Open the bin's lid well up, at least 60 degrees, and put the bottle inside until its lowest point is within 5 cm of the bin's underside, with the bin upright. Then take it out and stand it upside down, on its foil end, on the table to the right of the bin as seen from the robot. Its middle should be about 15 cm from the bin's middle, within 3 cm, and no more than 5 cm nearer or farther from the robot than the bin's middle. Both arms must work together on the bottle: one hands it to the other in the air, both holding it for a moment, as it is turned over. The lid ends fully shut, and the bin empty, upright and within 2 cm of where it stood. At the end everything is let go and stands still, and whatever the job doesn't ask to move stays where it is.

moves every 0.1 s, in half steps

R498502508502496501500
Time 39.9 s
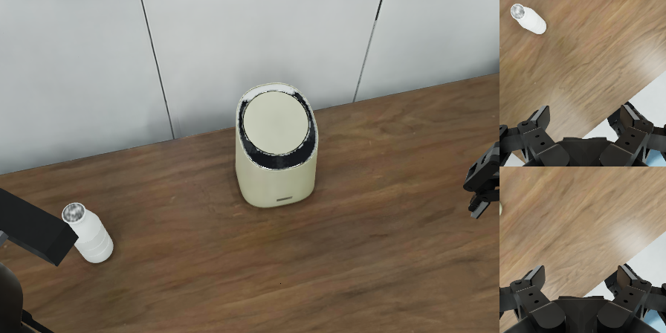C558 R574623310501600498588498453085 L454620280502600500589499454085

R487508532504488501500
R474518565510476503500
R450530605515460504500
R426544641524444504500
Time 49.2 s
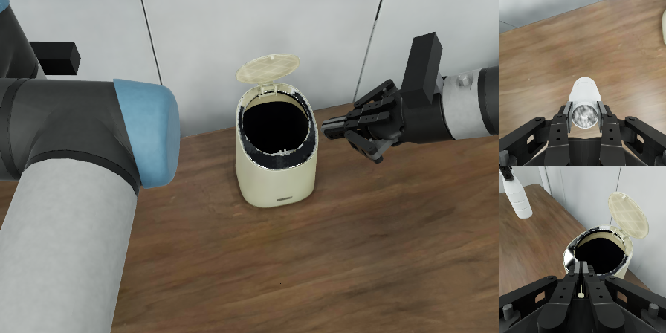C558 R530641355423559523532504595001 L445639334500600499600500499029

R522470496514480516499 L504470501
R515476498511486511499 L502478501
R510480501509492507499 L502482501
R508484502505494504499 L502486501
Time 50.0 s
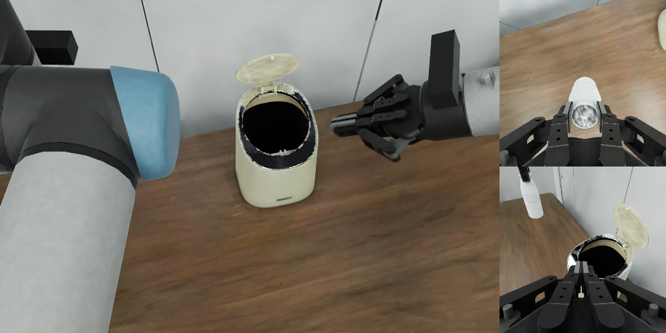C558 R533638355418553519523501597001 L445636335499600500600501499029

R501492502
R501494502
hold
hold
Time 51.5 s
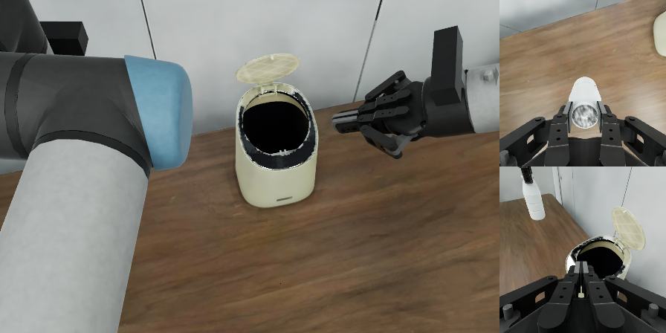C558 R533637355418553520523500597001 L450634339499600501600501501029

L726418650510474503490
L694430622510478503490
L732426622510476503490
L754426610512474501490
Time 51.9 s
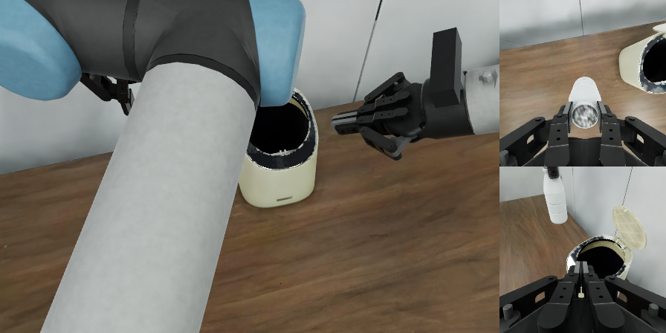C558 R533638355418553520523500597001 L474626355498600504599502511029

L708442582510480501490
L721442571511478499490
L707448555509480498490
L676458540509484498490
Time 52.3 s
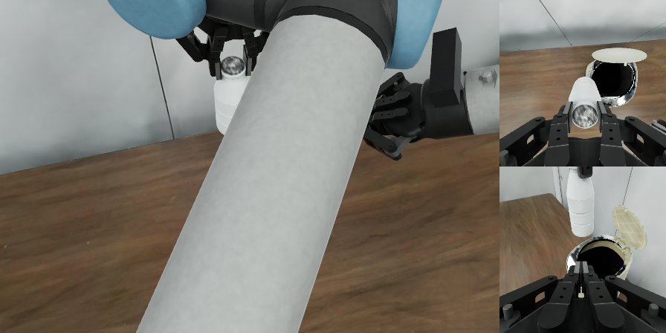C558 R533638355418553520523500597001 L500619364498600508598501520029

L627468527506488500490
L581480516504494499490
L543488508
L522492504
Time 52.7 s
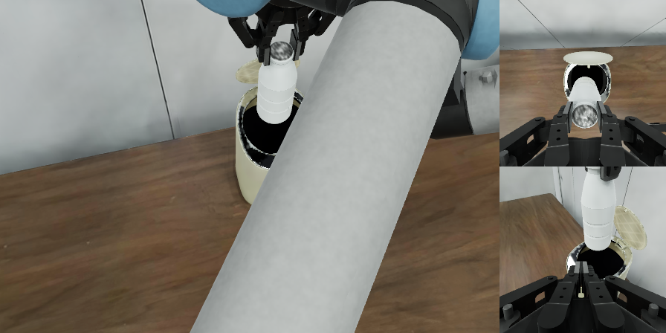C558 R533638355418553520523500597001 L512616367498599510597500523029

L510496503
L506496502
L504496501
hold
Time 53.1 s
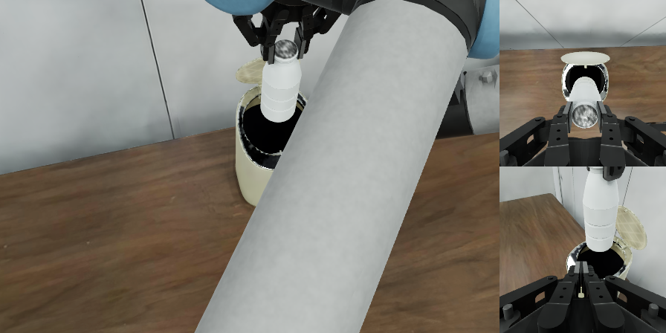C558 R533638355418553520523500597001 L514616367498599510597500523029

hold
hold
hold
hold
R502498501499500502540 L498506499
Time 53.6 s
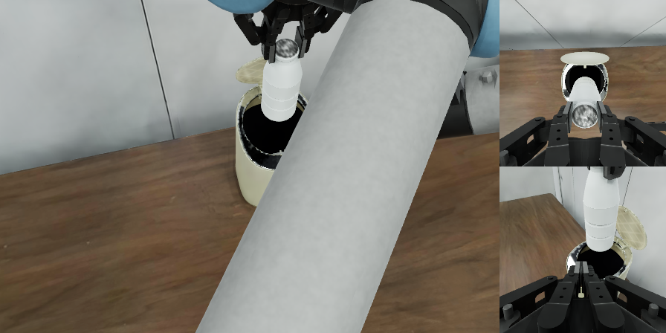C558 R533638355418553520523500597001 L514615367498599510597500523029

R502496501499500502540 L498508499
R503494503501496504540 L499518502
R505490505500494506540 L499526504
R505486505500492508540 L499534504
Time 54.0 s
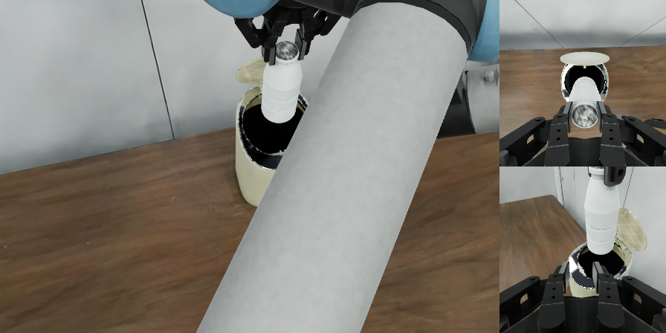C558 R533637355417552519522500598035 L514617367498599510597500523029

R506486508500492508540 L499540504
R508486508499490510540 L499546504
R508486508499490510540 L498548506
R508486508499490510531 L496548505
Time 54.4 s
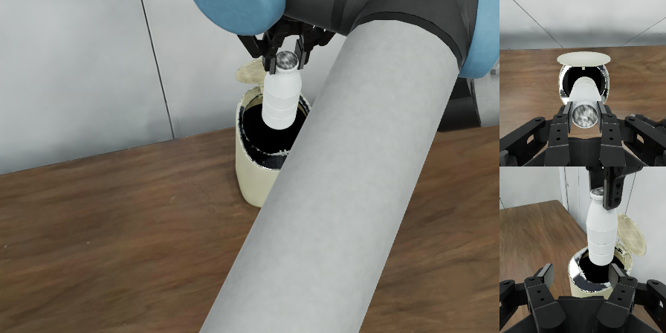C558 R533635355414549515518501598072 L514622368498599510597500523029

R508486508499490510516 L496548505
R508486510499490510500 L495548505
R509486511499490510500 L495548503
R509486511499490512500 L495548503
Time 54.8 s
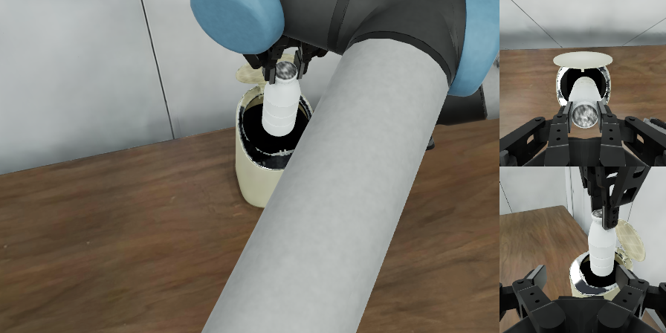C558 R534633356412546511514502599082 L514628369498599510597500523029

R509486511499490512500 L493550502
R509484511499488512500 L493550504
R510486509499490512500 L493548504
R508486508499488510500 L493550504
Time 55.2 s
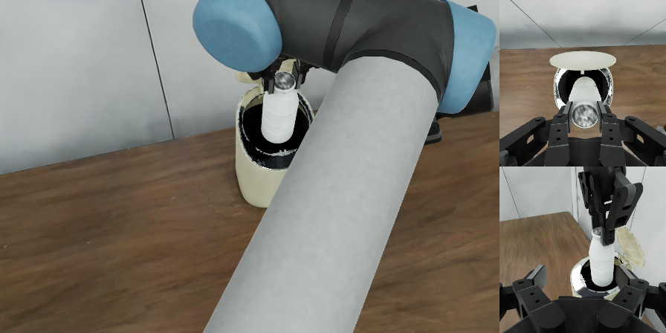C558 R535631357409541507509503600082 L514633369498599510597500523029

R508486508499490510500 L495550505
R508486510499490510500 L495552505
R509486511497490510500 L495552505
R509486511497490512500 L495552505
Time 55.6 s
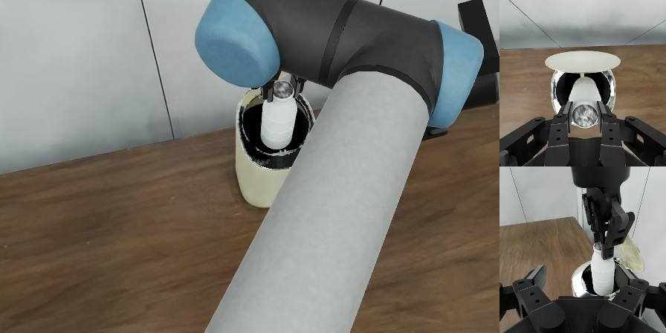C558 R536629358407538503504503600082 L514639370498599511597500523029

R509486511497490512500 L495552505
R509486511499490512500 L495554505
R509486511499488512500 L495554505
R509486511499488510500 L495556505
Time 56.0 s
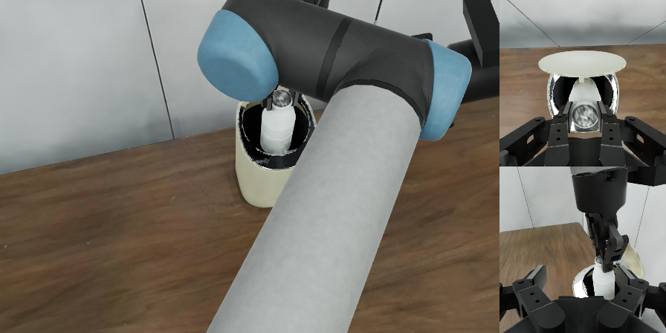C558 R536627358406534499500504600082 L514644370498599511597500523029

R510486509499490510500 L493554504
R510486509499490510500 L493554504
R510486509499490510500 L493552504
R510488509499490510500 L495546503
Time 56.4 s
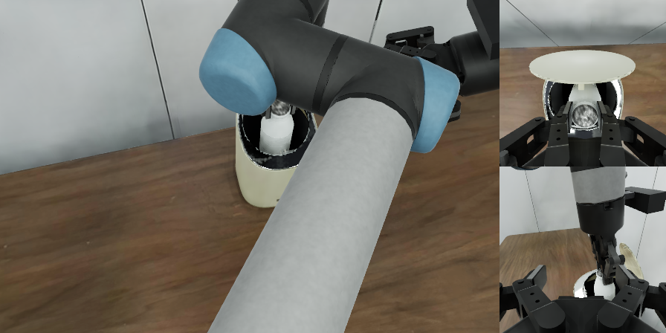C558 R537625359405529494495504600082 L514650371498599511597500523029

R510488509499488510500 L495542503
R510488509499488510500 L496526501
R510488509497488510500 L496512499
R510488509497488512500 L495496496
